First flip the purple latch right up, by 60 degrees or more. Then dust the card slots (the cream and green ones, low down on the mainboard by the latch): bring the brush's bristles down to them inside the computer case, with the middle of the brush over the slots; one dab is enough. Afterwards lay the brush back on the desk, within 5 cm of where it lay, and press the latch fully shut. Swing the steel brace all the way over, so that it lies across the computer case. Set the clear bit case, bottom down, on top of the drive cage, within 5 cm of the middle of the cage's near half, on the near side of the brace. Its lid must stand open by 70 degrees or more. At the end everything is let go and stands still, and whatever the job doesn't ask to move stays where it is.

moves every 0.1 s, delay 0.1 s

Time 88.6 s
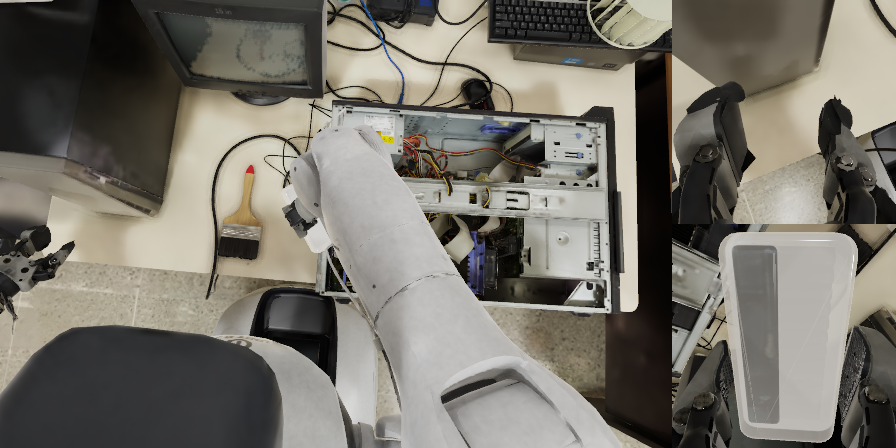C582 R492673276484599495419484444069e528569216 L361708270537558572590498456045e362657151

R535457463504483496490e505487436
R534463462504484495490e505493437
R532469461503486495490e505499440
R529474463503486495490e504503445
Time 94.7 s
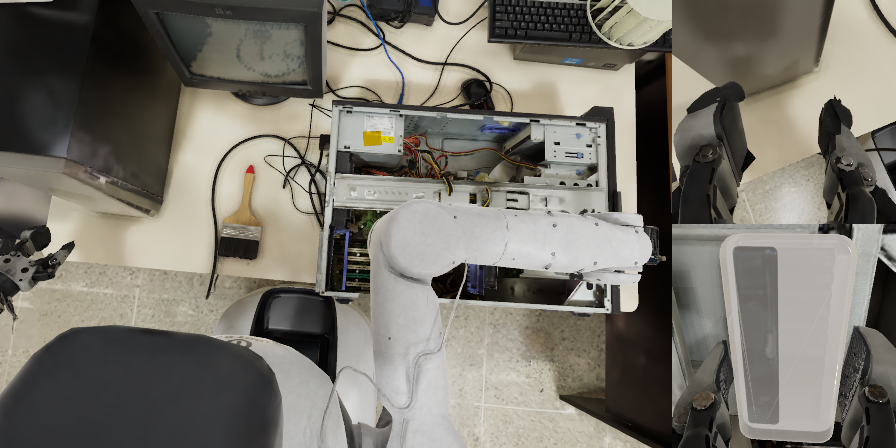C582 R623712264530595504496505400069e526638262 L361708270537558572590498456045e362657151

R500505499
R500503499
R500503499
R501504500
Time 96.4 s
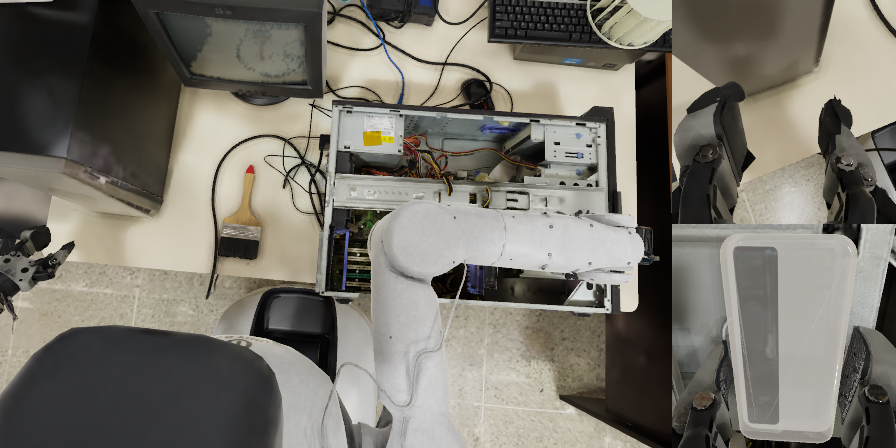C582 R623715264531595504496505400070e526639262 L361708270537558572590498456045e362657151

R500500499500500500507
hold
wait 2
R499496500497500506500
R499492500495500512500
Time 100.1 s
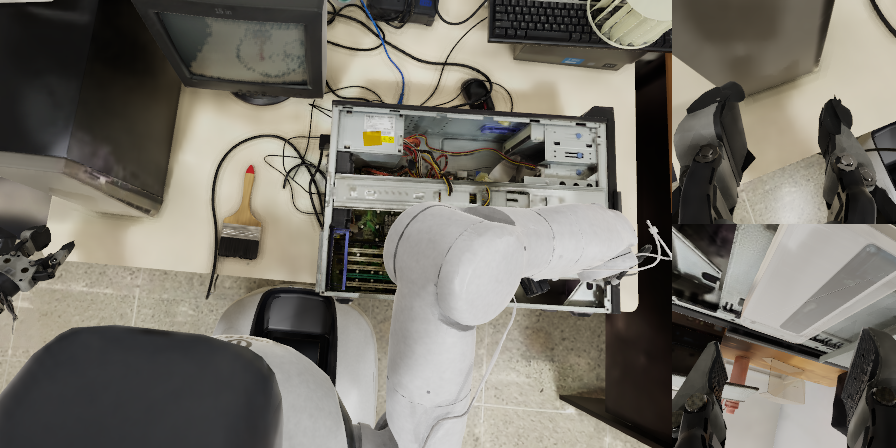C582 R623704263544590500474513596078e530603254 L361708270537558572590498456045e362657151

R499502502512526505500e521486490
R498504504502506511500
R501503502499500509500
R503502502499500509500
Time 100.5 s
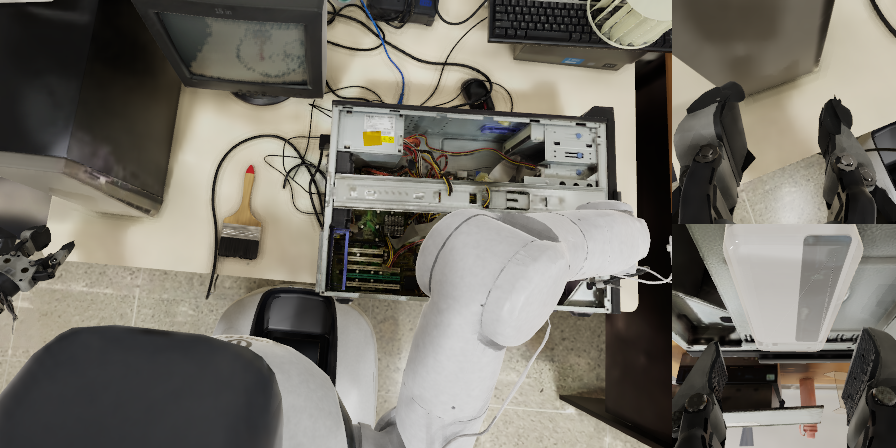C582 R622706263535594498505500600078e538598251 L361708270537558572590498456045e362657151

R501503501498501511500
R503502501498501508500
R503503501498501508500
R501504500498501511500
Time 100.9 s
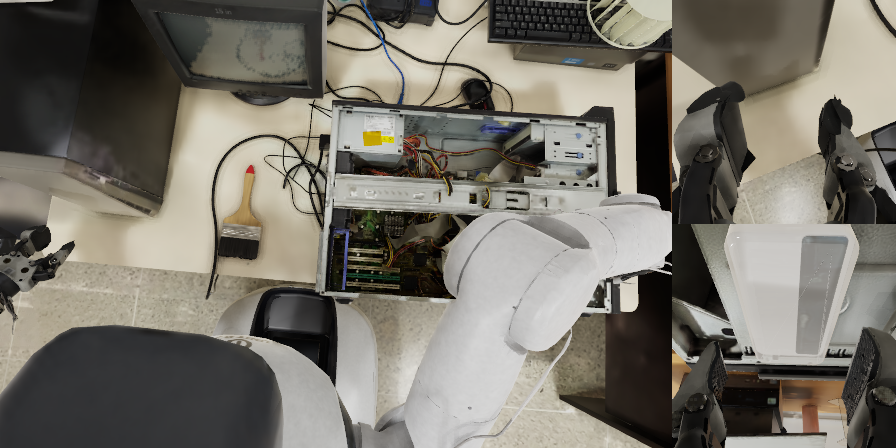C582 R622707263521598495505504600078e545600250 L361708270537558572590498456045e362657151

R503503500499500509500
R503503500499500509500
R501504500498501511500
R503504500498501508500
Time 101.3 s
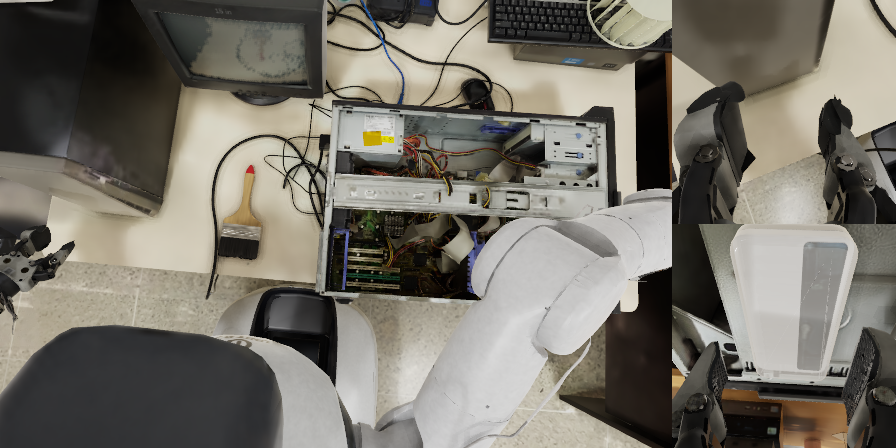C582 R621708263505600492505507600078e553602249 L361708270537558572590498456045e362657151

R503502501499500503500
hold
hold
hold
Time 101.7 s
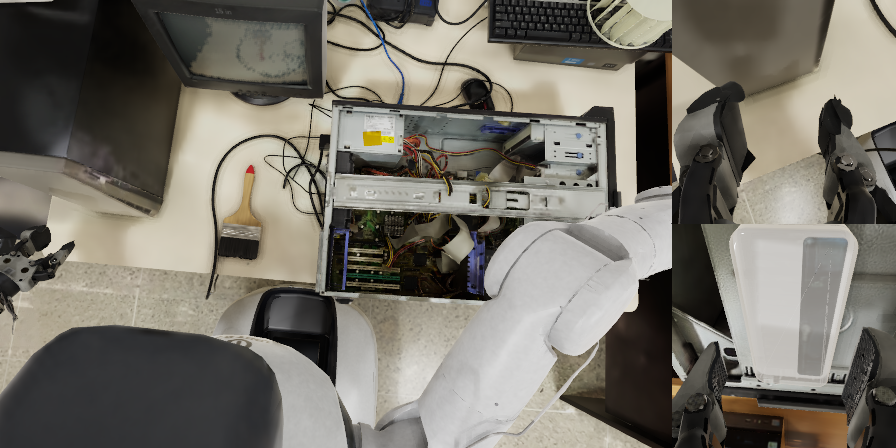C582 R622709263501600491505509599078e557605248 L361708270537558572590498456045e362657151

hold
R500506500
R500510500
R500509500
R501508501
R501509501
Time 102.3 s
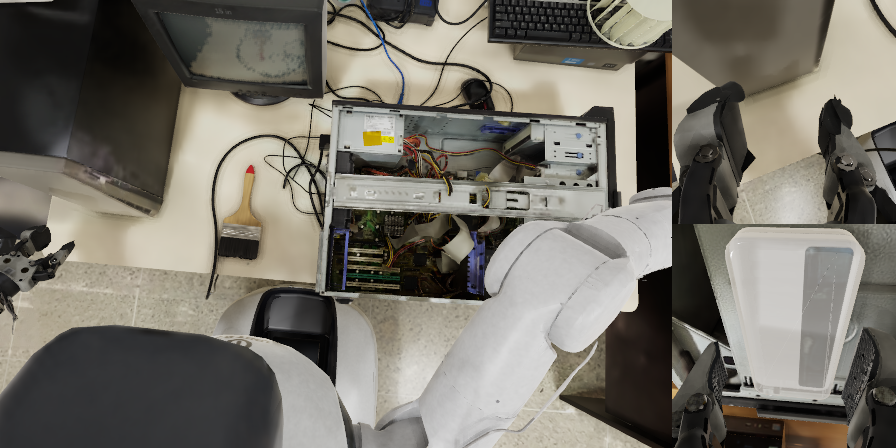C582 R622712263500600491506509599078e557606249 L361708270537558572590498456045e362657151

R500509501
R500506501
R500502501501500500495
R501500501501500500495
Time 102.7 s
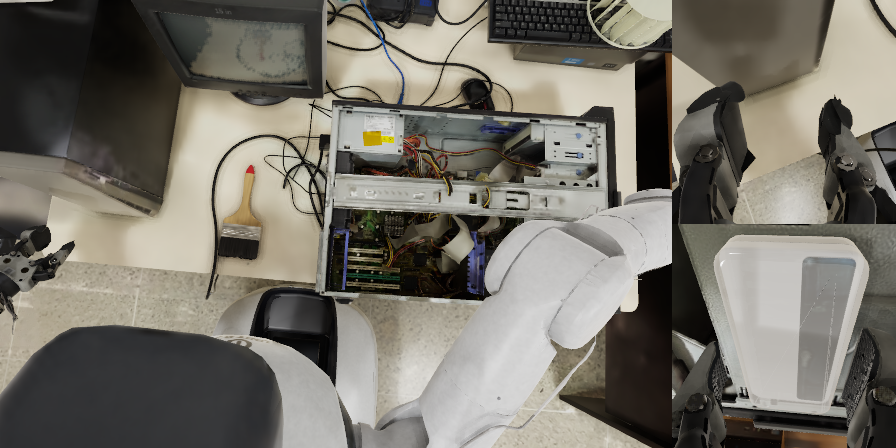C582 R622714263500600491505509599077e558608249 L361708270537558572590498456045e362657151

R501500500500500500494
R500500500500500500494
R500500500500500500494
R500500500500500500494
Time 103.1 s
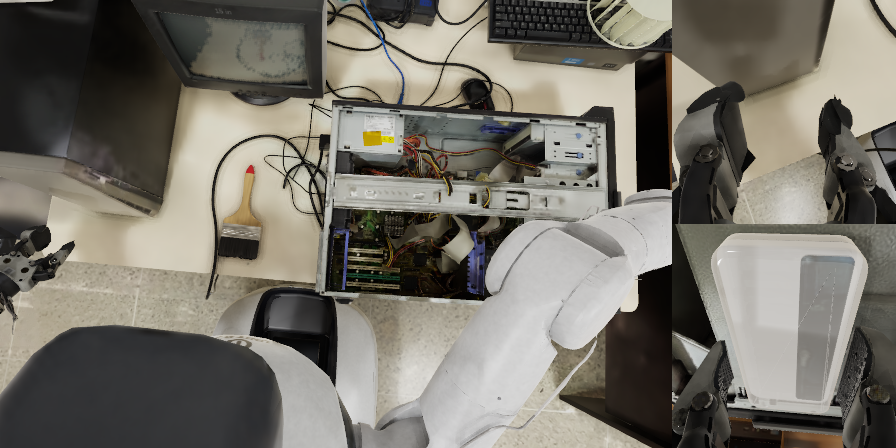C582 R622714263500600491505509599070e558608249 L361708270537558572590498456045e362657151

R500500500500500500494
R500500500500500500494
R500500500500500500494
R500500500500500500495
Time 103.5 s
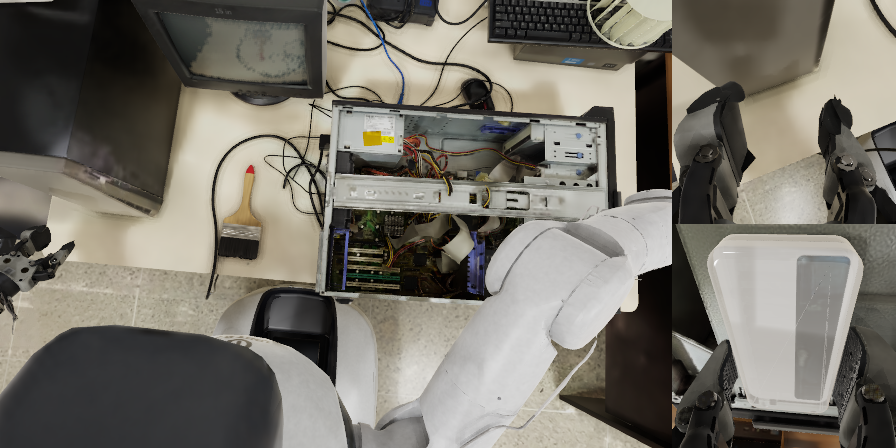C582 R622714263500600491505509599065e558608249 L361708270537558572590498456045e362657151

R500500500500500500495
R500498500508500499507
R500496500517500499500
R499495498520501500500
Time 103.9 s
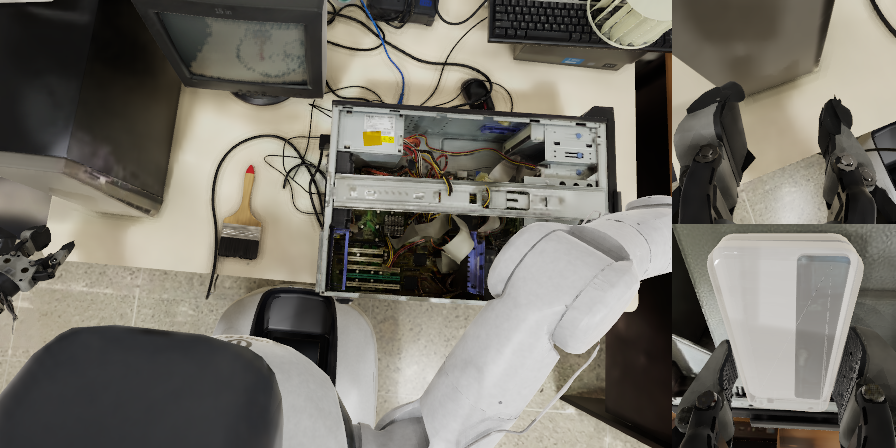C582 R623714264501600499504501600065e559605247 L361708270537558572590498456045e362657151

R498495497519501500500
R498495497519501499500
R498495496519501500500
R498496495519501500500e520486472
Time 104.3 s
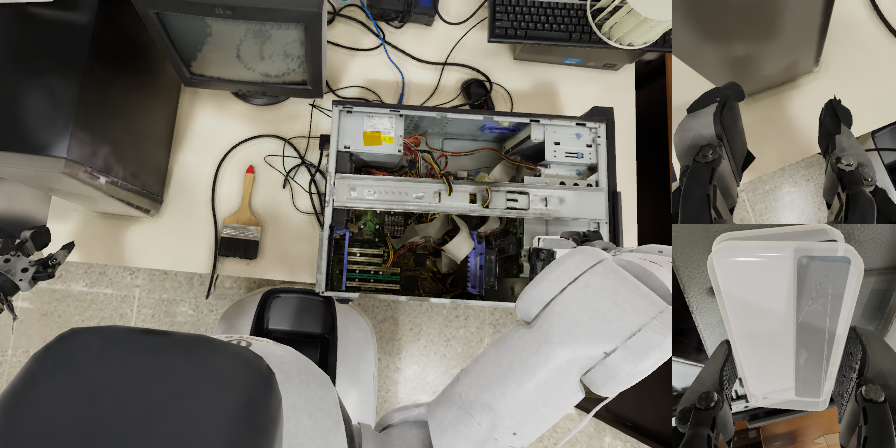C582 R623712264503596528503472596065e563597239 L361708270537558572590498456045e362657151

R499496494519502500500e522489471
R499496494520502500500
R499497494519501500500
R499497494519501500500
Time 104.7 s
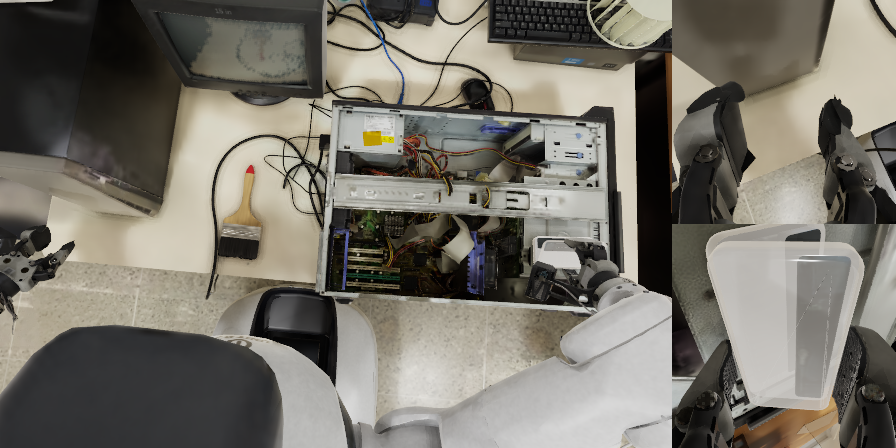C582 R622709263504583555503445583065e571594229 L361708270537558572590498456045e362657151

R499498493519501500500
R499500494511501500500
R499502496
R499502497
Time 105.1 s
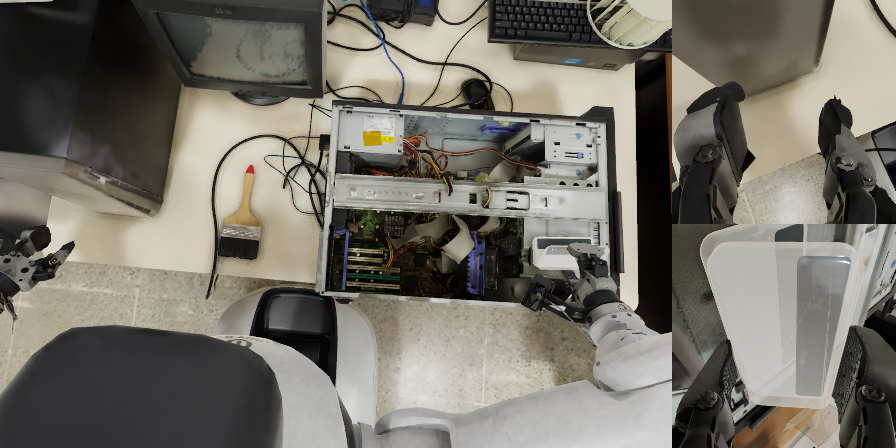C582 R622708262505570571502429570065e578595222 L361708270537558572590498456045e362657151

R499502497
R499502497
R499502498
R499502498
R499502498
R499502498499500501514
R499502498499500501512
R500501499500500500507
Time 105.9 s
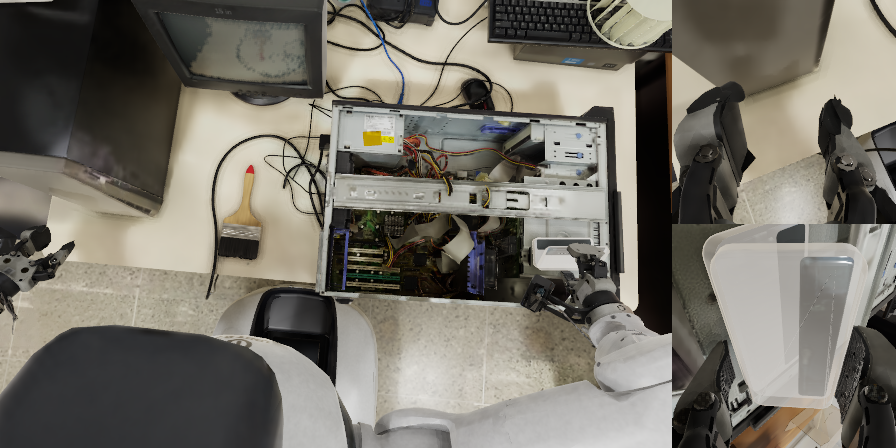C582 R622709261504571570503429571076e578596222 L361708270537558572590498456045e362657151

hold
hold
hold
R500498500493500500500
R500496498485500501500
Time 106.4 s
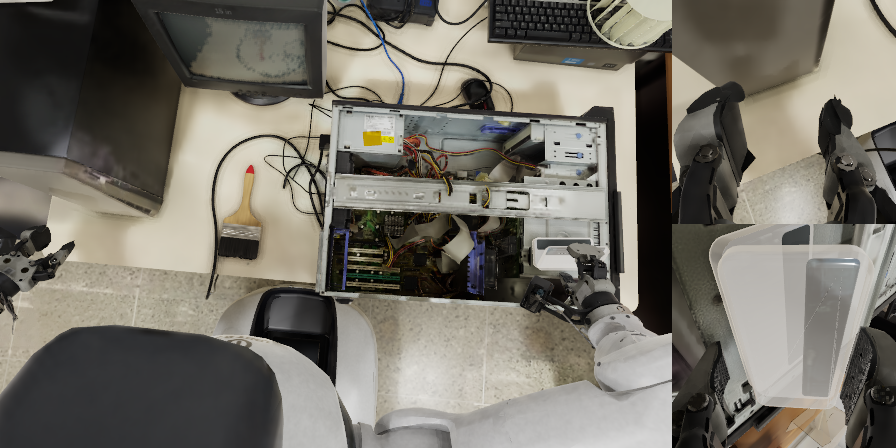C582 R622709261504572569504431572076e577595223 L361708270537558572590498456045e362657151

R500494500483499501495
R501495503483499500495
R501496504484499500494
R500496504484499500494
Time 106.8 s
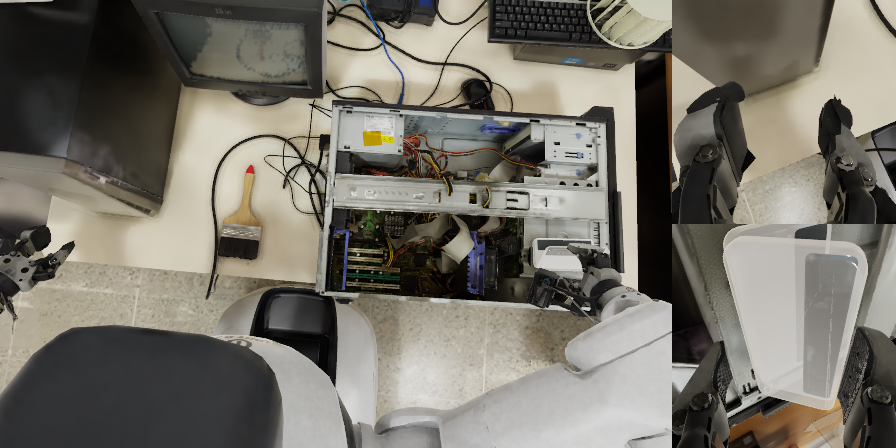C582 R622708260503587549506451587072e569592229 L361708270537558572590498456045e362657151

R500497504483499500494
R500497506483499500494
R501498506483499501494e489506514
R501499506483498501494e492509514
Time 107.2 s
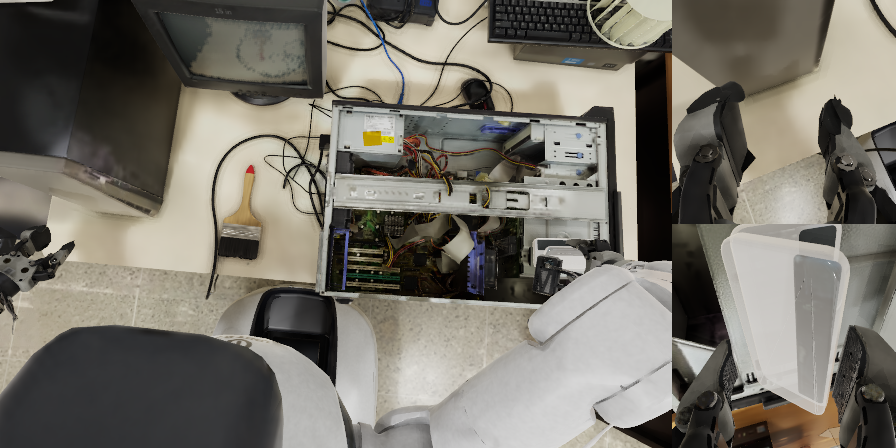C582 R622707260502597525507475597064e562593237 L361708270537558572590498456045e362657151

R501499507484499500494
R500501506484499500494
R500501504491499500494
R501501503498499500494
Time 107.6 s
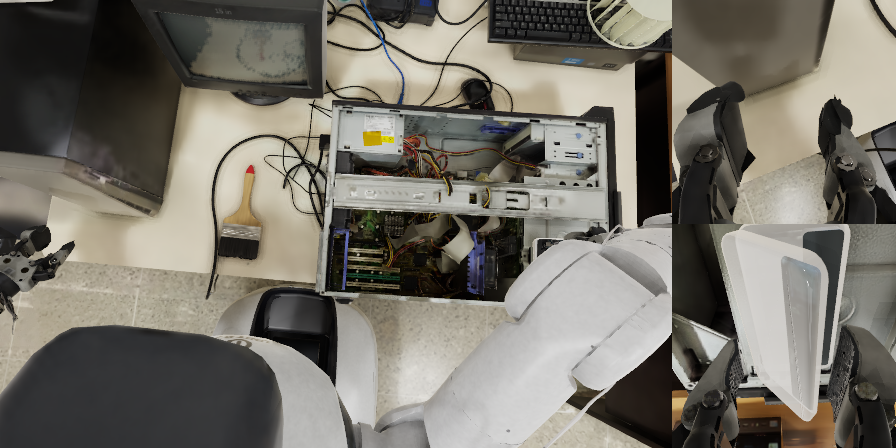C582 R622707262501600503506497600056e559597242 L361708270537558572590498456045e362657151

R500500501500499500494
R500500500500500500494
R500500500500500500494
R500500500500500500494
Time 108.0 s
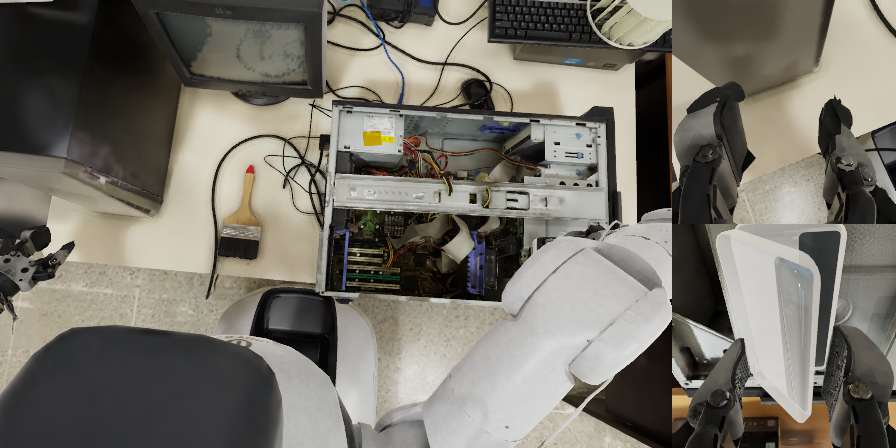C582 R622707262501600502505498600047e559598243 L361708270537558572590498456045e362657151

R500500501500500500494
R500500501500500500494
R500500500500500500494
R500499500500500500494
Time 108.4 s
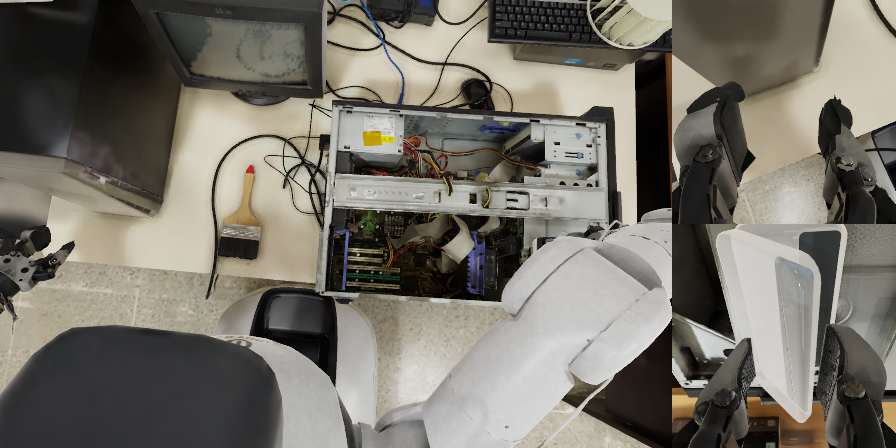C582 R622707262501600502505498600040e559598243 L361708270537558572590498456045e362657151

R500499500500500500494
R500500500500500500494
R500500500500500500494
R500500500500500500495
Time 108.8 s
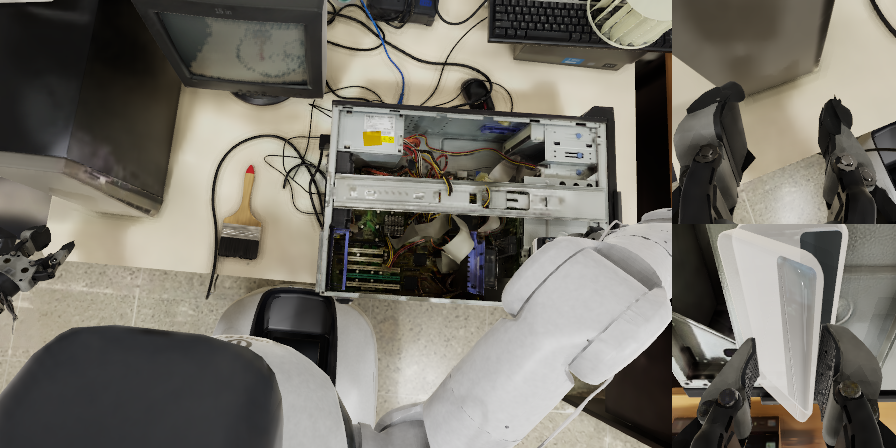C582 R622707262501600502506498600036e559598243 L361708270537558572590498456045e362657151

R500500500500500500507
hold
hold
R500497497
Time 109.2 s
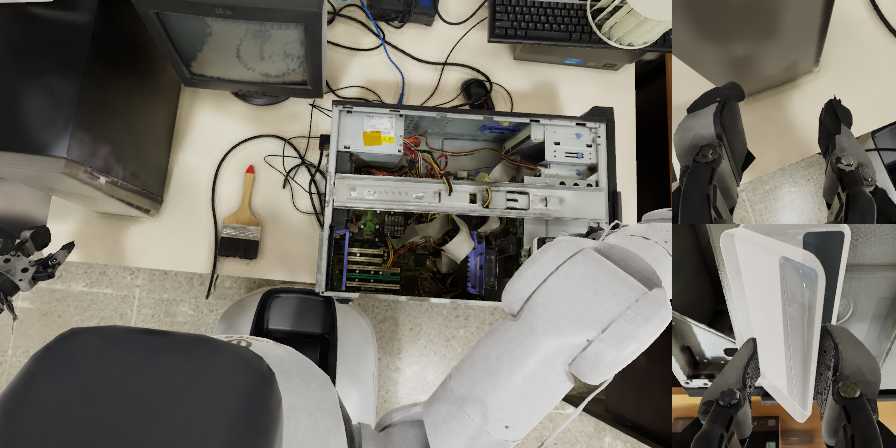C582 R622707262501600502506498600035e558598243 L361708270537558572590498456045e362657151

R500494495
R499493492
R499493492500500500507
R500494490
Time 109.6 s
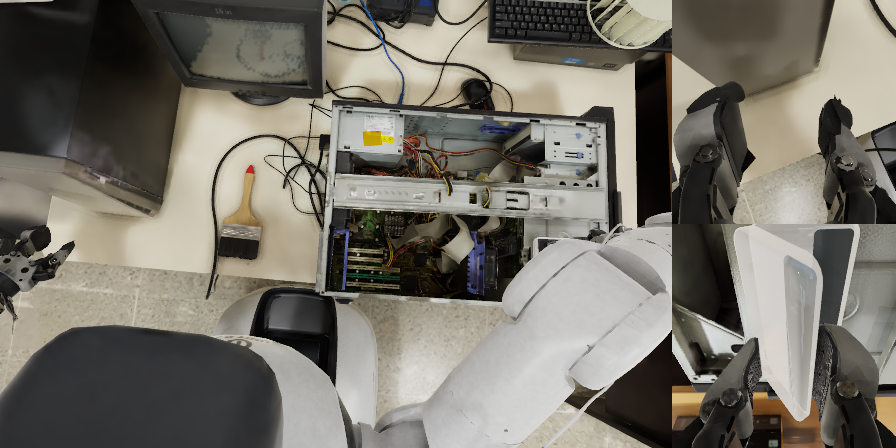C582 R622705260501600502506498600033e558596242 L361708270537558572590498456045e362657151

R500495490
R499497489500500500507
R499498489
R500499493500500500514
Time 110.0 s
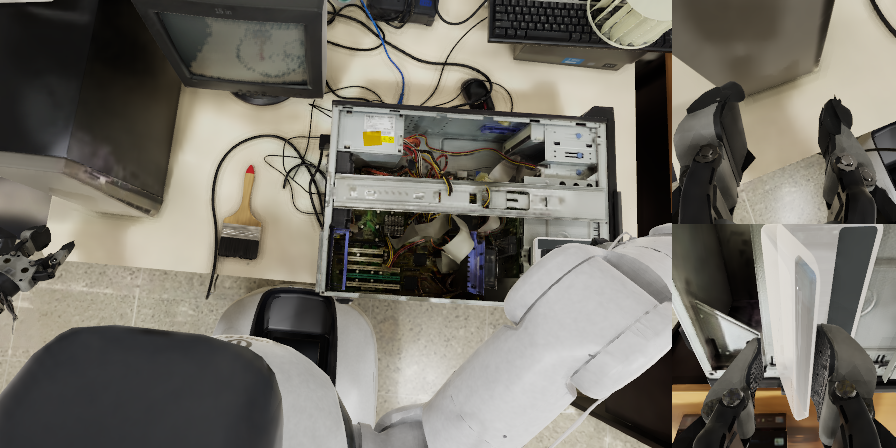C582 R621703255500600502506498600029e557594241 L361708270537558572590498456045e362657151

R501499497
R501500500500500499496
R501500500500500499494
R500500500500500500494
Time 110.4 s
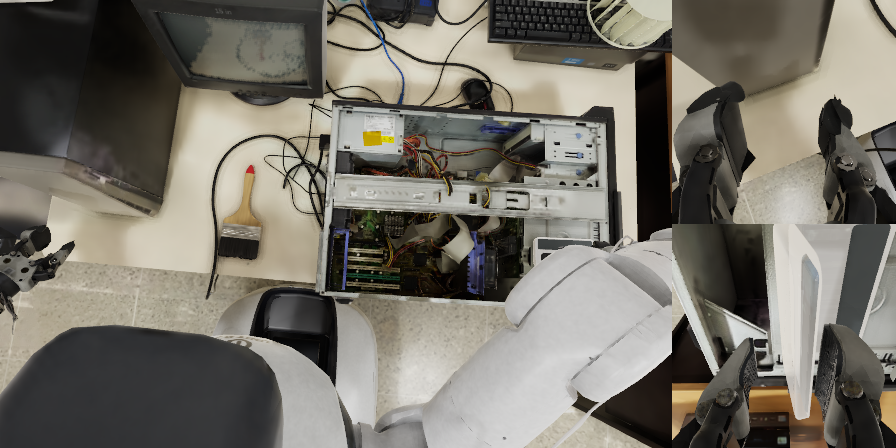C582 R622703254501600502506498600036e557594241 L361708270537558572590498456045e362657151

hold
hold
hold
R500482500
R500465500
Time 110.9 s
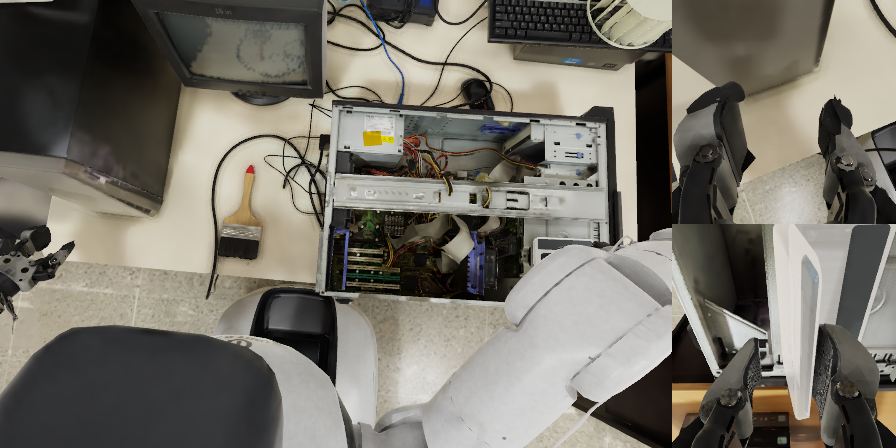C582 R621702254500600501506499600033e557593240 L361708270537558572590498456045e362657151

R501451500500500499512
R501446500500500499512
R502466501501500499508e493484487
R503488502e500493492
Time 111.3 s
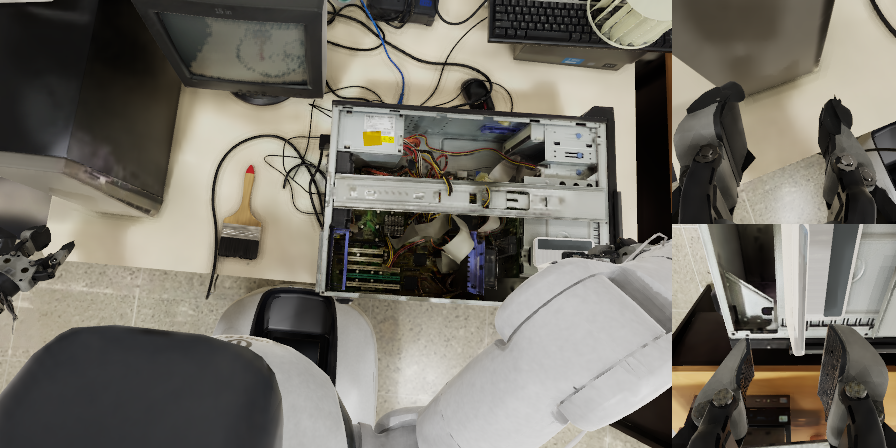C582 R621685254501600501505499600044e552587237 L361708270537558572590498456045e362657151

hold
hold
hold
hold
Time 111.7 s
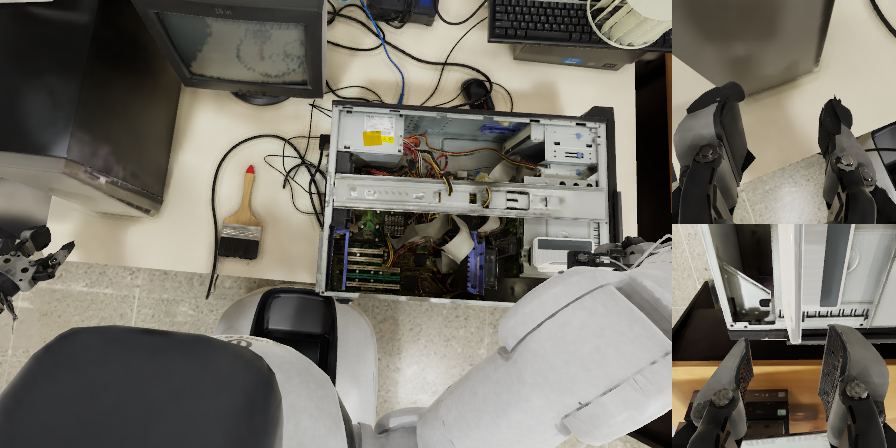C582 R622683254501600502505498600044e552585235 L361708270537558572590498456045e362657151

hold
hold
hold
hold
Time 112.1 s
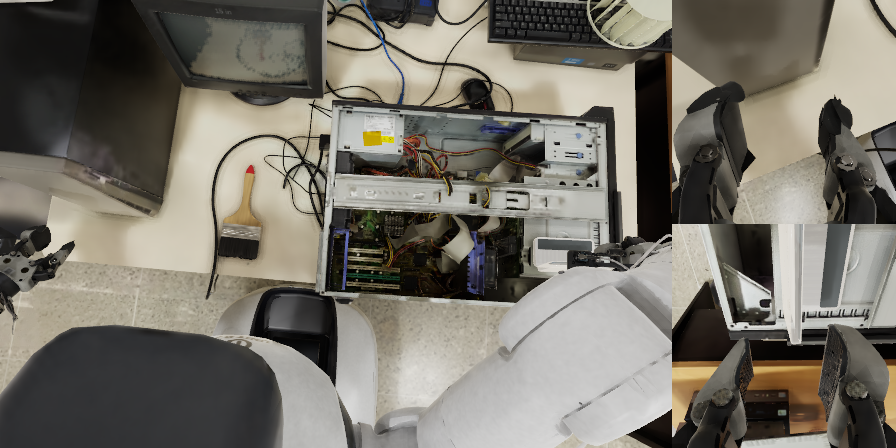C582 R622683254501600502506498600044e552585235 L361708270537558572590498456045e362657151

hold
hold
hold
hold
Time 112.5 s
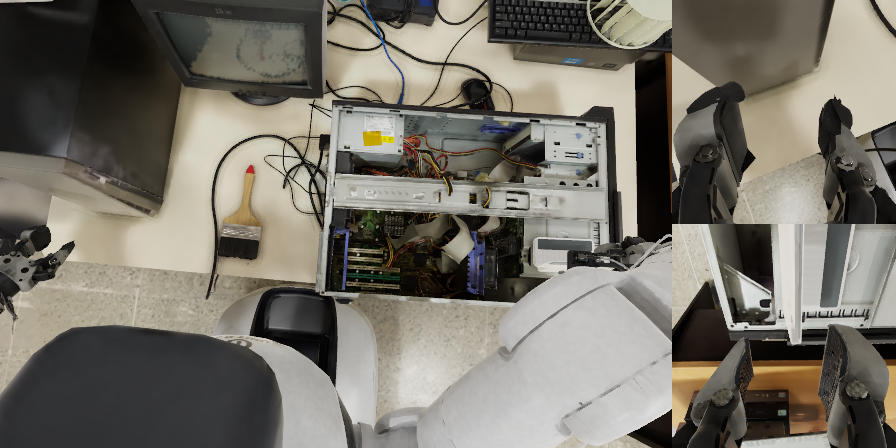C582 R622683254501600502506498600044e552585235 L361708270537558572590498456045e362657151

hold
hold
hold
hold
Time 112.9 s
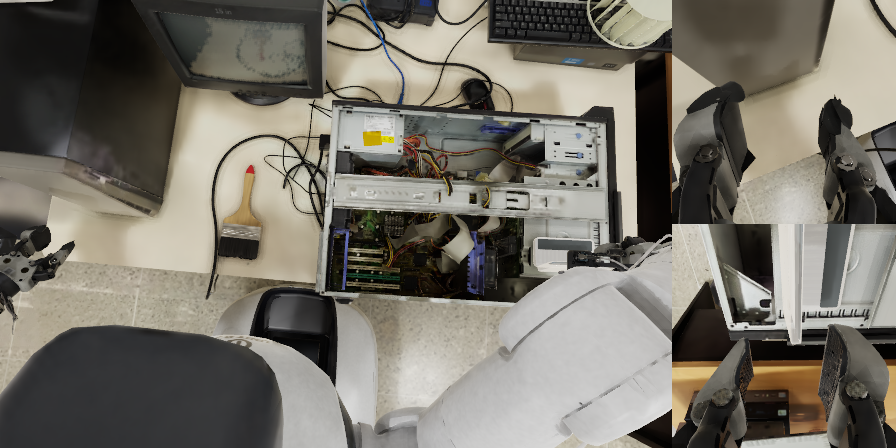C582 R622683254501600502506498600044e552585235 L361708270537558572590498456045e362657151

done
